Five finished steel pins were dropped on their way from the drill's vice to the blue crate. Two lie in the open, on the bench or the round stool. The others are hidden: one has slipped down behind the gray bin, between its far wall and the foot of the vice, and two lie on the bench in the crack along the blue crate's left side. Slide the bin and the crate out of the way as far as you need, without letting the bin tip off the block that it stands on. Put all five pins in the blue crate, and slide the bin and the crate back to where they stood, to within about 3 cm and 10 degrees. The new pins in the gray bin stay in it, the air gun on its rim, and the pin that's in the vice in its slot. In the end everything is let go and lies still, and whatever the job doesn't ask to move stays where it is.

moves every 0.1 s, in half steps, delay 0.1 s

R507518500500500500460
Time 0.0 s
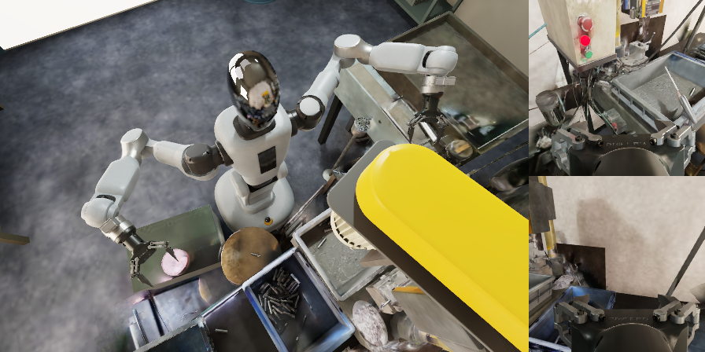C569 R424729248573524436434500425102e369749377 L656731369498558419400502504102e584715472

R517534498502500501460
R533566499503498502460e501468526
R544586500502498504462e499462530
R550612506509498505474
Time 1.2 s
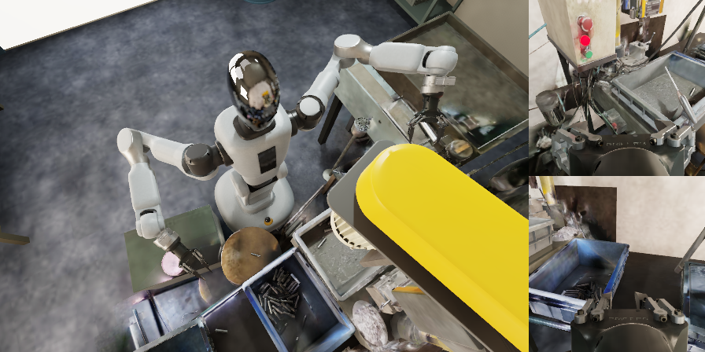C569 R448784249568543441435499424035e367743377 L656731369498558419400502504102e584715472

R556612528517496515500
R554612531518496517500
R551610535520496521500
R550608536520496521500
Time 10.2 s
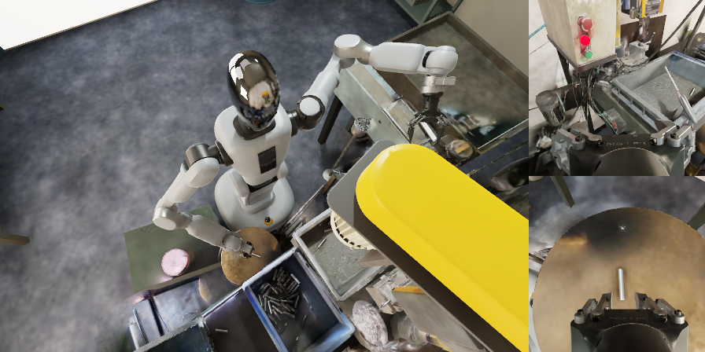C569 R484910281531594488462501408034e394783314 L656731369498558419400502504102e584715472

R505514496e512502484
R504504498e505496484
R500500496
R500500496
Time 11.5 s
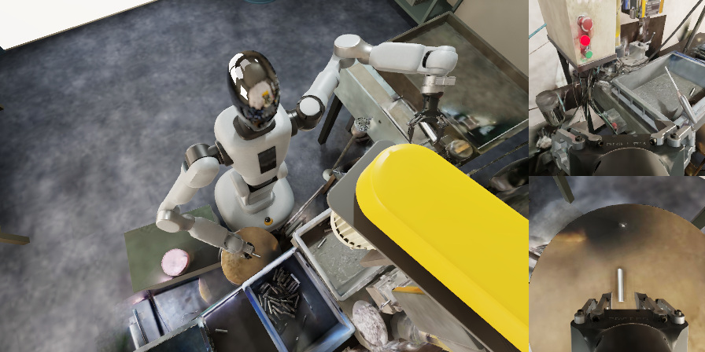C569 R485913280531594488463500407034e397784312 L656731369498558419400502504102e584715472

R514510499
R508512498
R504512498
R503512499e509498484
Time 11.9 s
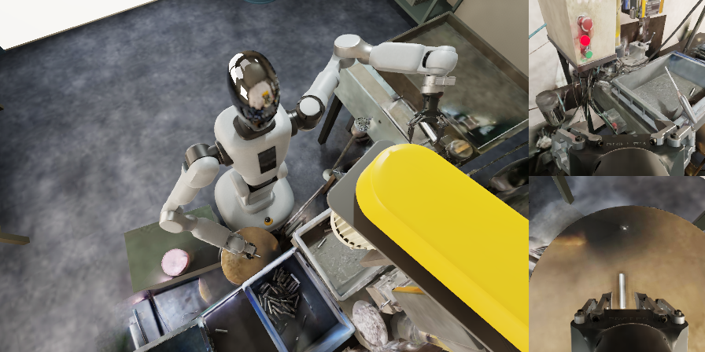C569 R488916280531594488463501407034e399786312 L656731369498558419400502504102e584715472

R501510498e508496482
R500510496
R500510496
R502508501
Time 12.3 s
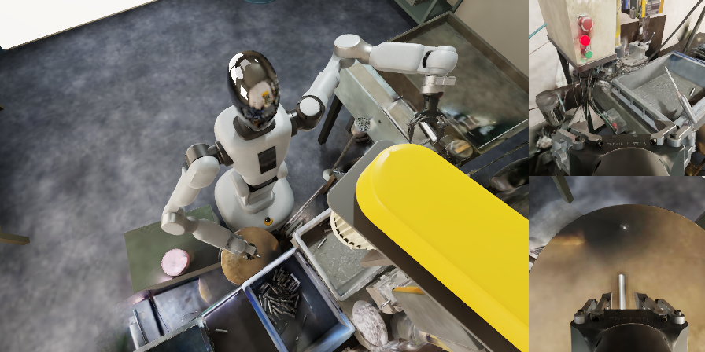C569 R488918280531594488463500407034e401786310 L656731369498558419400502504102e584715472

R502504501
hold
hold
hold
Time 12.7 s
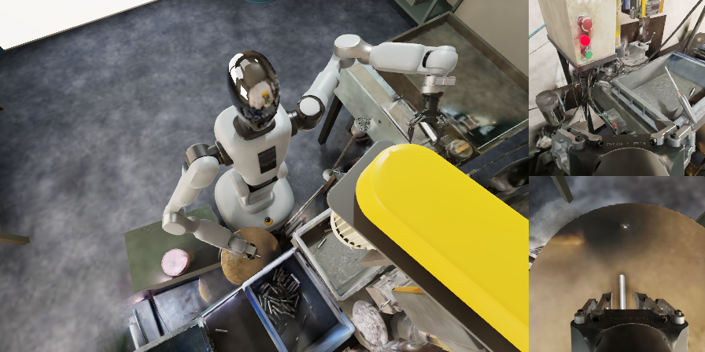C569 R488918280531594488463501407034e402786310 L656731369498558419400502504102e584715472

R500500500500498500466
R500500500500498500466
R498500499500500500477
R498500499500500500490
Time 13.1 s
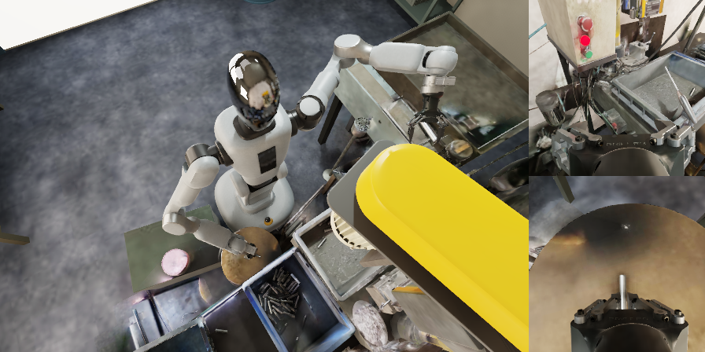C569 R489918280531594489464501407010e402786310 L656731369498558419400502504102e584715472

R498500499500500500490
R498500499500500500490
R502482497499504497490
R503466495500508496490
R506434494500516493490
R510412494501522491490
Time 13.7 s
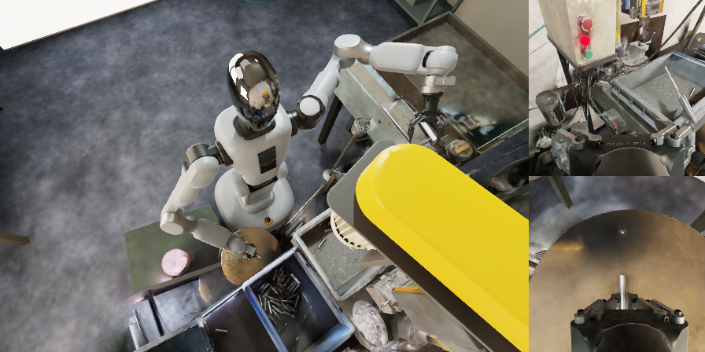C569 R489914279532594487460501409010e399785310 L656731369498558419400502504102e584715472

R516392493502522489490
R519382491500524488490
R518376490498524487490
R517378494500522488490e457460503
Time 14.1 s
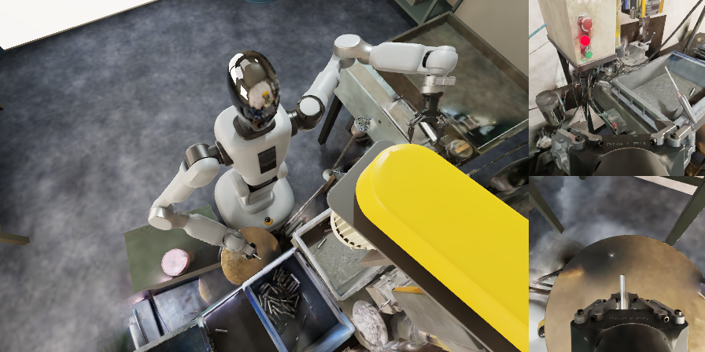C569 R491892276536591481444504417010e389779314 L656731369498558419400502504102e584715472

R514378492499522490490e463460492
R515376486498520492490
R518376490498518492490
R515378490499516495490
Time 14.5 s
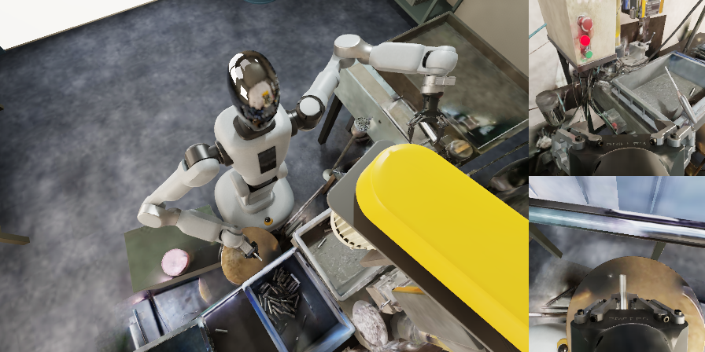C569 R493869273537589474431508428010e382772314 L656731369498558419400502504102e584715472

R514378492499514497490e487474483
R513376489499514497490e493474473
R514372485498510499490
R515374483500508500490
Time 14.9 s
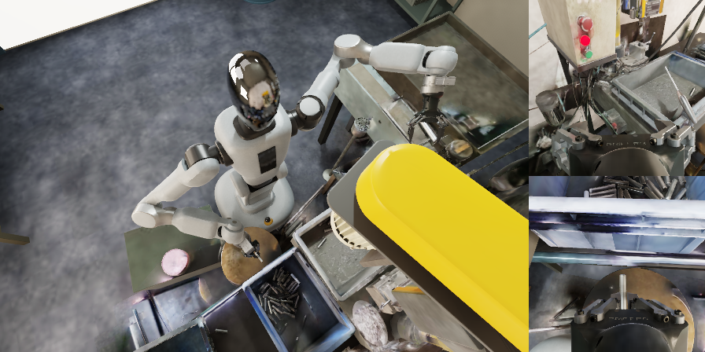C569 R494845272534589471423509437010e381769311 L656731369498558419400502504102e584715472

R520374474498510499490
R521376468497510501490
R534382457498508499490e545488422
R545388443497506498490e559482412
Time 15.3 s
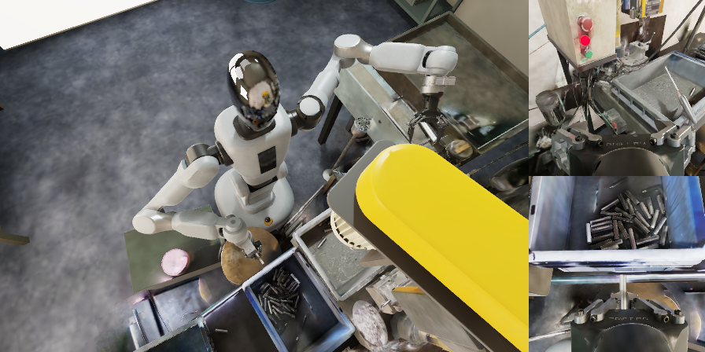C569 R497822268530591471418509443010e386768302 L656731369498558419400502504102e584715472

R555430421496504500490
R570470409
R564526415
R555558421
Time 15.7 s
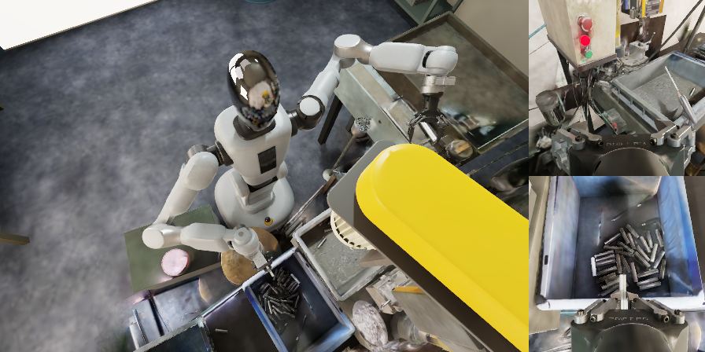C569 R509811253531590468417509445010e399767288 L656731369498558419400502504102e584715472

R540588435501502505490
R536598442
R529598454
R521592464504502505490
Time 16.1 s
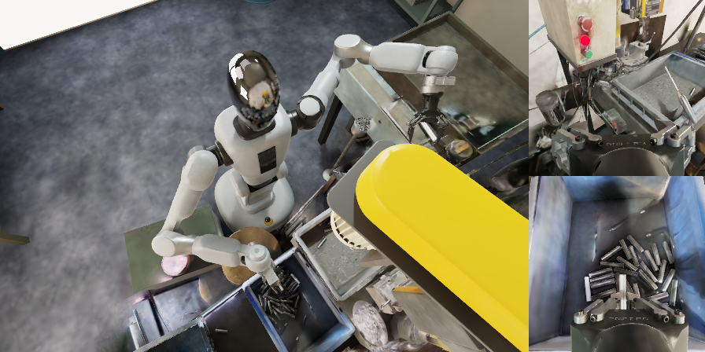C569 R519827240530590468417508445010e408767282 L656731369498558419400502504102e584715472

R516576472e527496481
R514562476e522486478
R505542480
R503532488
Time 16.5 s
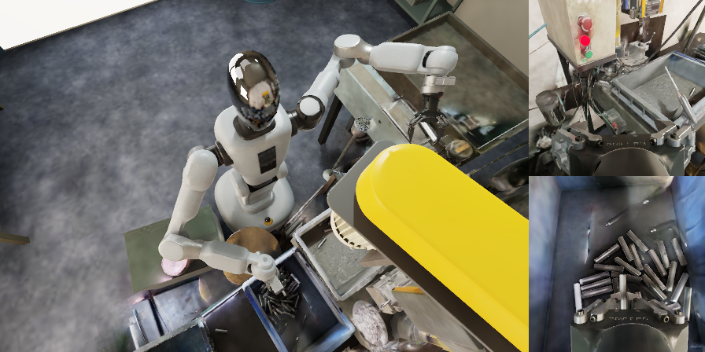C569 R523841234528591469416508446010e413767279 L656731369498558419400502504102e584715472

R503516495
R501506498e502486489
Re500484488
hold
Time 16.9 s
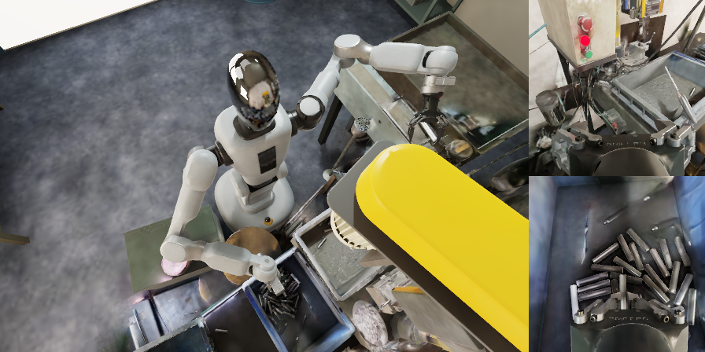C569 R523844233528591469416508446010e415767278 L656731369498558419400502504102e584715472

hold
hold
hold
R497498501502500501525
R497498501502500501525
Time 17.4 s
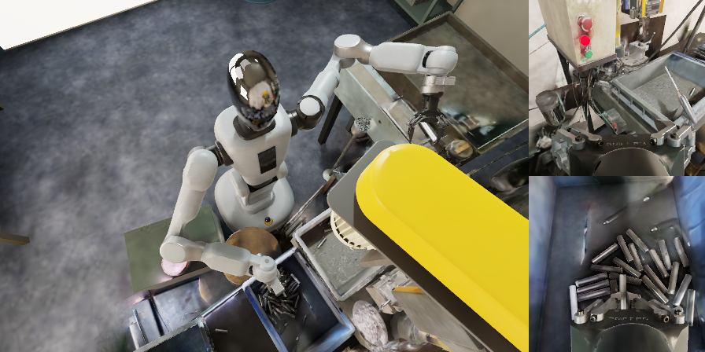C569 R523844233528591470416508446012e414765277 L656731369498558419400502504102e584715472

R498482492495498497520e486466485
R495470488491496492506e473452482
R488436477484488488500
R485416470479484485500
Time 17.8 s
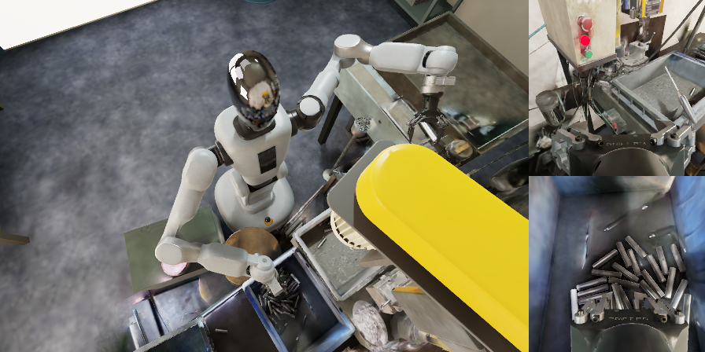C569 R523839231532588466418509444034e410759276 L656731369498558419400502504102e584715472

R475398460474480480500
R470390457474476480500
R449398449476472486500e413418526
R441406447476468490500e420416530
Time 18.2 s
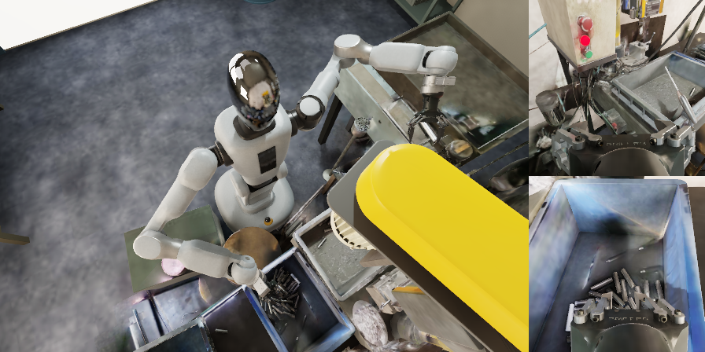C569 R518819223550576459430509430034e395748279 L656731369498558419400502504102e584715472

R419436441478468501500
R412458441483468509500
R397482438488470516500
R390492435492470521500
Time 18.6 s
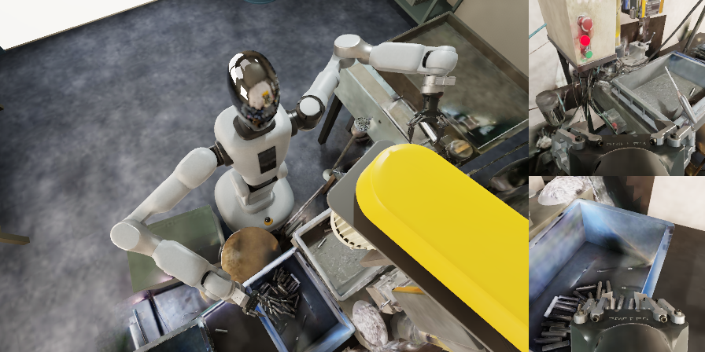C569 R504807213560571464451497413034e383734285 L656731369498558419400502504102e584715472

R383508434498474527500
R382514433502480529500
R387526439507484532500
R393532445509486536500
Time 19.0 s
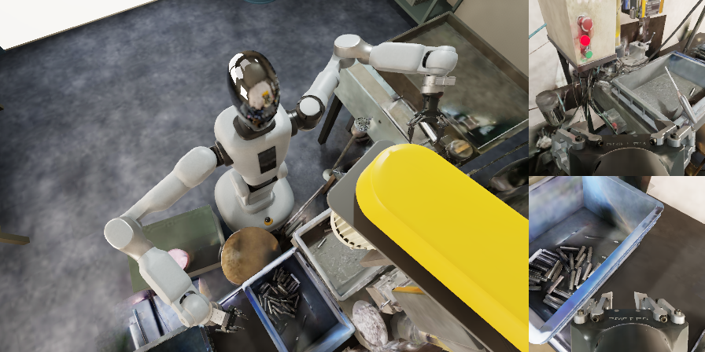C569 R480809202551582475471489405034e382729284 L656731369498558419400502504102e584715472

R405544449511488537500
R413552454512492535500
R429566463513492538500
R438576468513492538500e576520449
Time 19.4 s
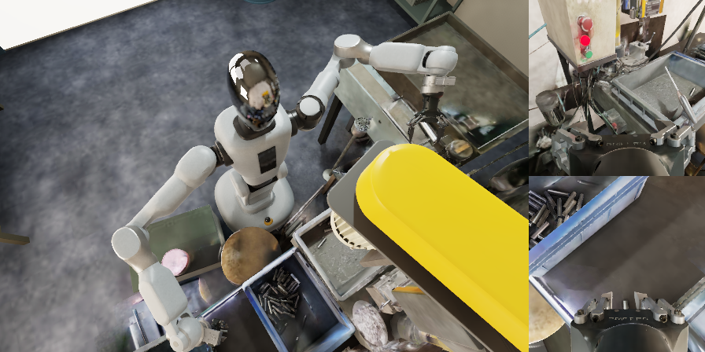C569 R461819194529595487483492402034e391728276 L656731369498558419400502504102e584715472

R457582479512494535500e580528454
R468588488512498530500
R478580494512498528500
R483570497509498524500
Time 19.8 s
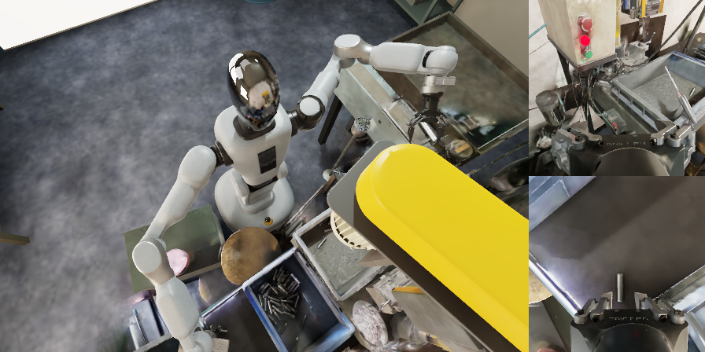C569 R453835190507600496489497401034e406732267 L656731369498558419400502504102e584715472

R489550498507498516500
R493538500505500512500
R494520499501500505500
R498510503
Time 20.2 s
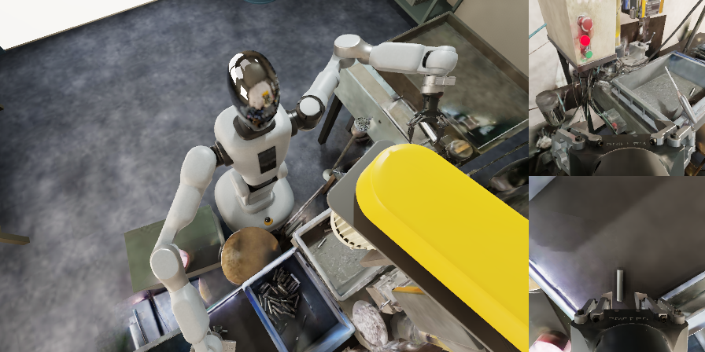C569 R452843189496600500490500400034e417736264 L656731369498558419400502504102e584715472

R496504502
R499504502
R499504502
R499504502
R501504503
R501504503
R501504503
R501504503
R501504503
hold
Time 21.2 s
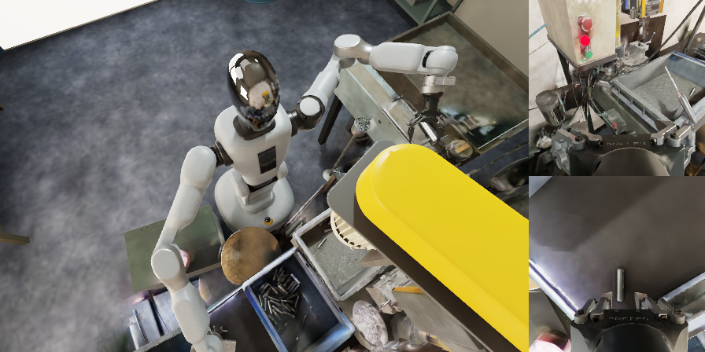C569 R451844189496600501490500400034e417736264 L656731369498558419400502504102e584715472

hold
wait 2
R502510501
R503518502
R503520502
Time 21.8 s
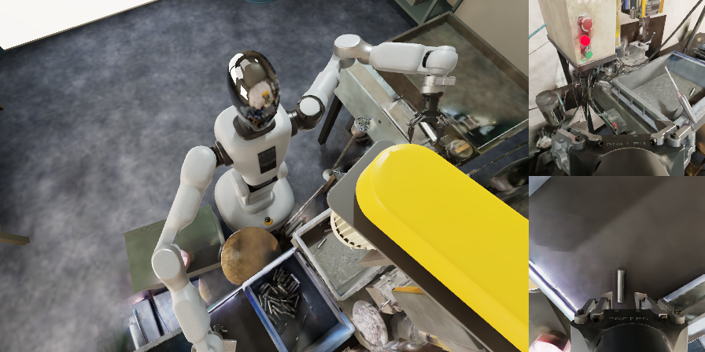C569 R451846189496600501490500400034e418737264 L656731369498558419400502504102e584715472

R502516501
R502512501
R502510501
R503510499
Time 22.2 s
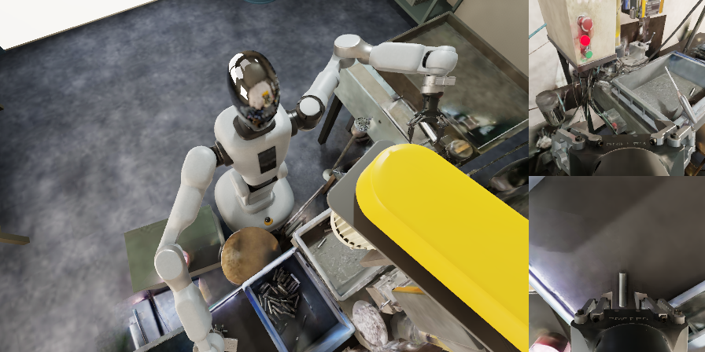C569 R452849190496600501490500400034e419739264 L656731369498558419400502504102e584715472

R503510499
R502510501
R500506500
hold
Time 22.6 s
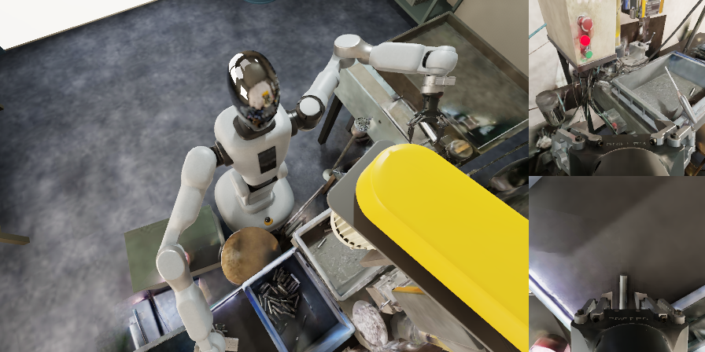C569 R452851190496600501490500400034e420740264 L656731369498558419400502504102e584715472

hold
hold
hold
R500500500500500500466
R500500500500500500466
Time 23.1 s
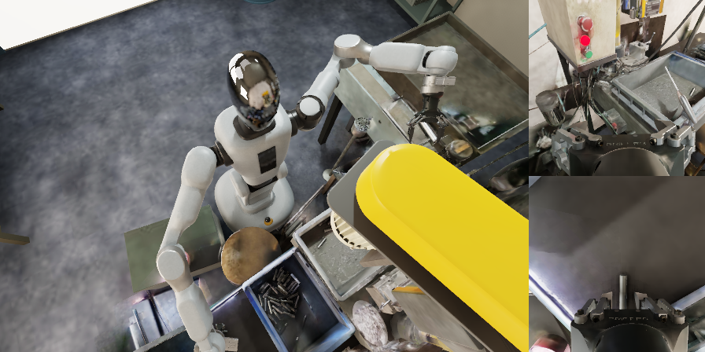C569 R452851190496600501490500400028e420740264 L656731369498558419400502504102e584715472

R500500500500500500477
R500500500500500500490
R500500500500500500490
R500500500500500500490
R500482500
R502466501500496500490
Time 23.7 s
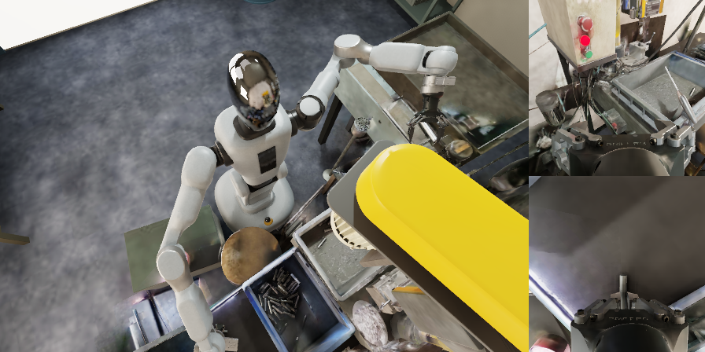C569 R452850190496600501490501400010e420739264 L656731369498558419400502504102e584715472

R505430499500492500490
R509406501497488501490
R527388504497482498490
R540386514498478499490
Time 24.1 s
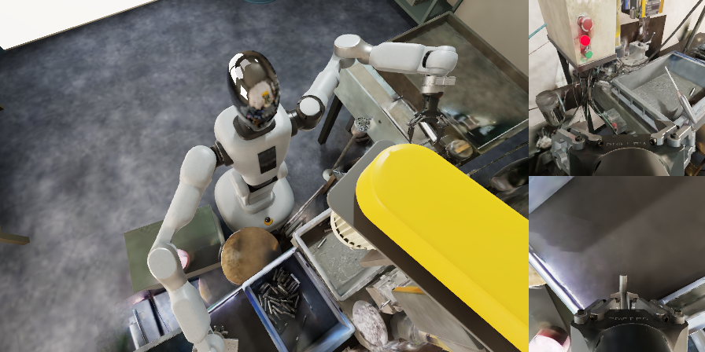C569 R454836191496600500497500400010e415732264 L656731369498558419400502504102e584715472

R561396522497474498490
R575406526498472496490
R590428536499470497490
R601442538498470496490
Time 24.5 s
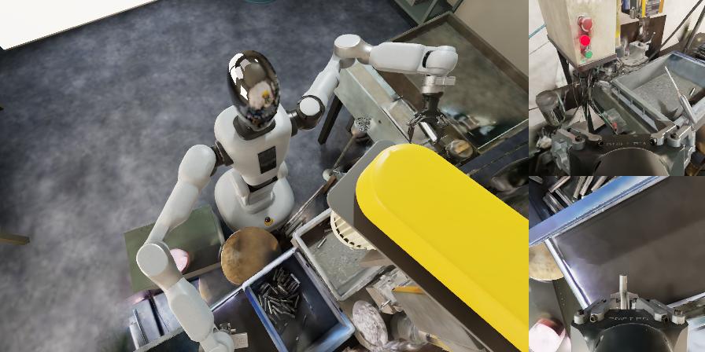C569 R467817196498600499515499401010e413723263 L656731369498558419400502504102e584715472

R611458544498468496490
R609464543498468496490
R613474545498468499490e551474484
R613484545498470499490e560474484
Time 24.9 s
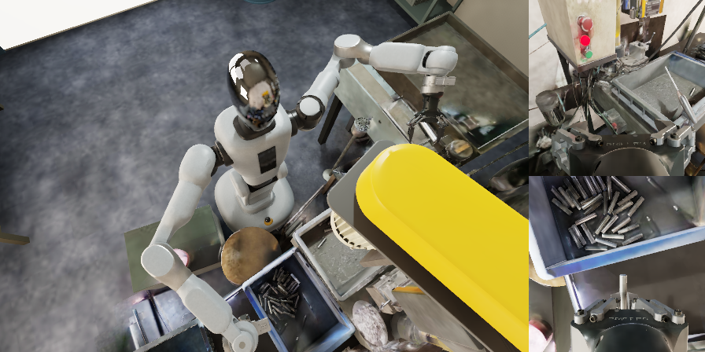C569 R488809204501600498536498407010e419719261 L656731369498558419400502504102e584715472

R602518543497472501490
R591548542498476503490
R563586535500484504490
R542608523501490503490
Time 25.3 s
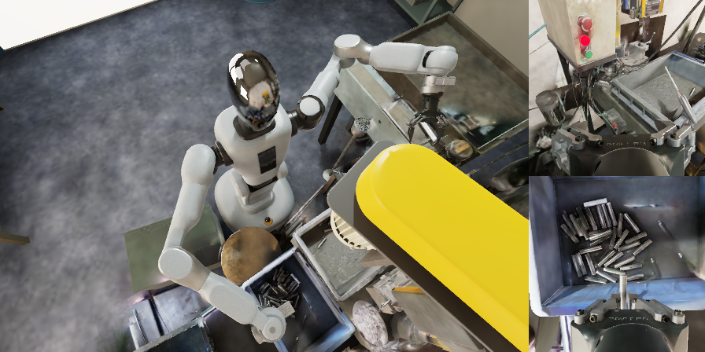C569 R509814213501600497552496415010e432719258 L656731369498558419400502504102e584715472

R516612512
R511606509499498502490
R507586504
R502572504
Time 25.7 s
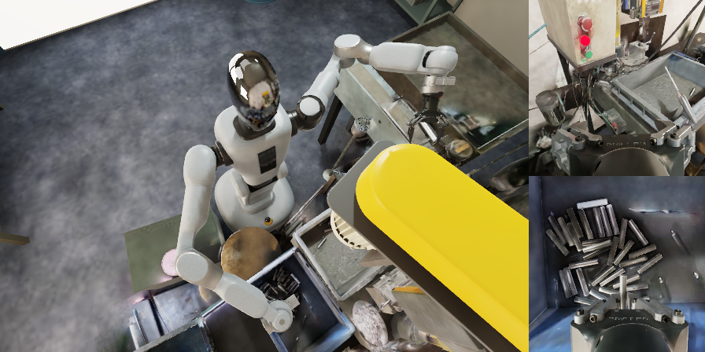C569 R515835215501600496555496417010e440729258 L656731369498558419400502504102e584715472

R500548500
R498534499
R499516497
R497506498
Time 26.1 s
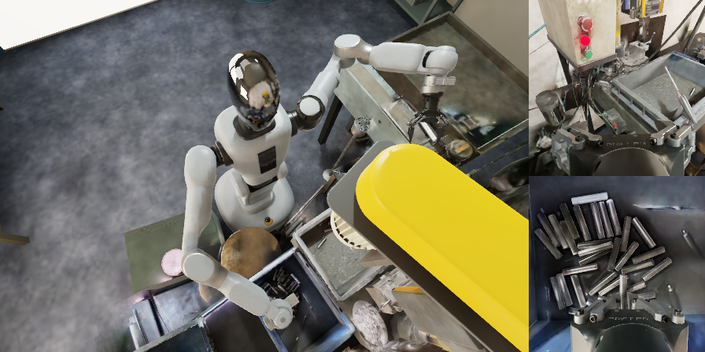C569 R515844216501600496555497417010e442735259 L656731369498558419400502504102e584715472

R497500498
hold
R497500498
R498500496
R498500496
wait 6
R500498500500500500540
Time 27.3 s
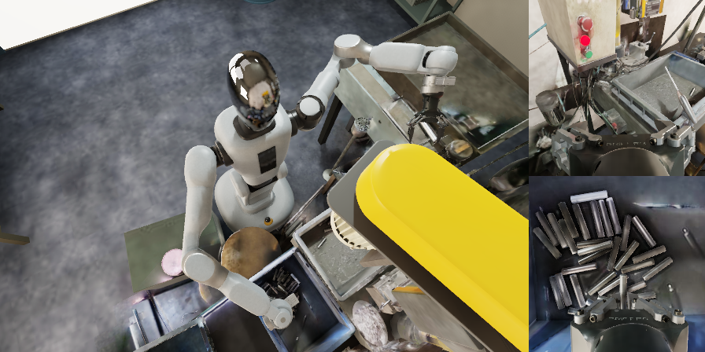C569 R515845216501600496555497417010e443735259 L656731369498558419400502504102e584715472

R500498500500500500540
R498488499497500501540
R498478499493500500540
R492460493485500503540
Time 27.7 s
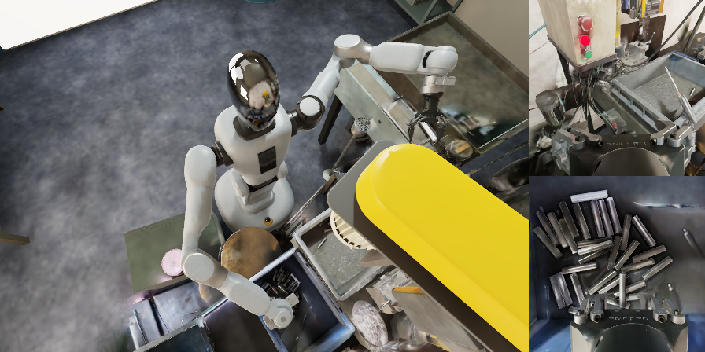C569 R515843215500600495555496417055e442734259 L656731369498558419400502504102e584715472

R484446491479500504538
R475446483478500501523
R463454476478500501510
R457472475485502503500
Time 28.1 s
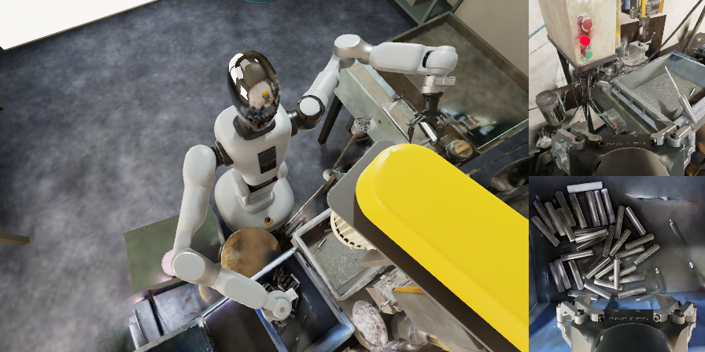C569 R511834212498598480555484418098e435728258 L656731369498558419400502504102e584715472

R464484482489502503500
R462492478495500501500
R458496477
R443498467
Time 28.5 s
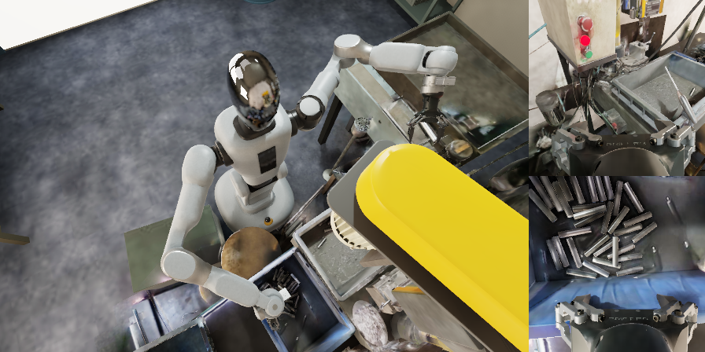C569 R504831208497597474555480419099e428726259 L656731369498558419400502504102e584715472

R425500454e451508513
R405500444496506502500e444510516
R396502439497508501500
R394502440
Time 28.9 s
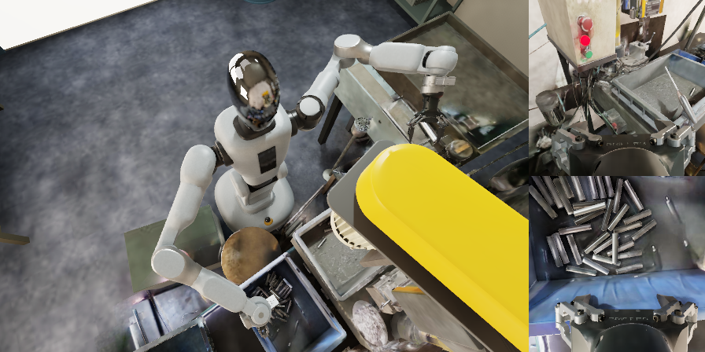C569 R492830200498597474556479420099e420726261 L656731369498558419400502504102e584715472

R395502438
R395502441
R399502443
R409500449e471514513
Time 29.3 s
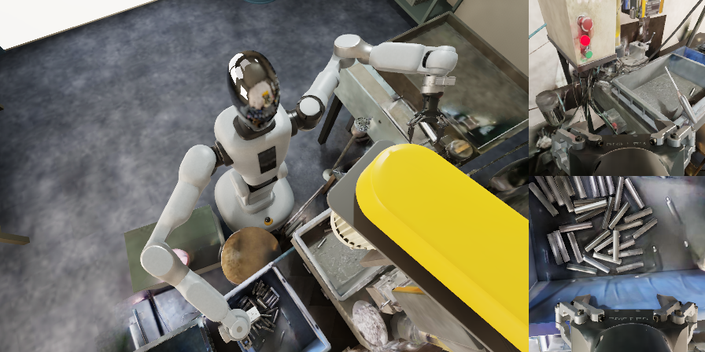C569 R475831190499597474556479420099e412726264 L656731369498558419400502504102e584715472

R417500456e477516512
R439502469
R455502478
R470502487
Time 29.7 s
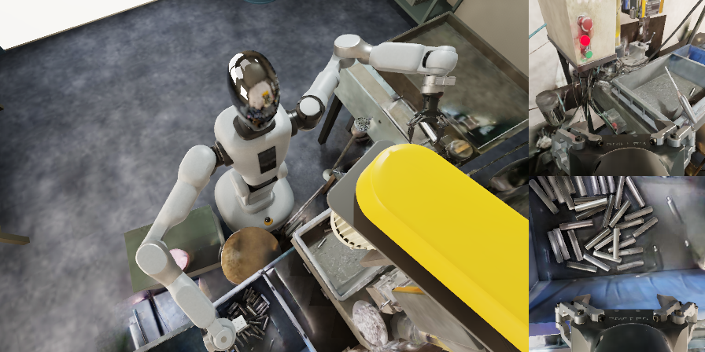C569 R464830183498596474555479419100e408728266 L656731369498558419400502504102e584715472

R477502491
R481502493
R481502493
R482502494
R482502494
R481502493
R482502494
R495494504499502502467
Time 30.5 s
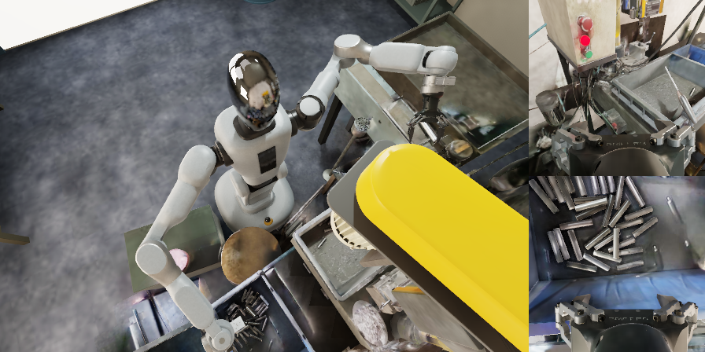C569 R463830183498596474555479419100e408727266 L656731369498558419400502504102e584715472

R509488512499502502467
R541474533501502503476
R573462550503500499493
R599454560503496495500
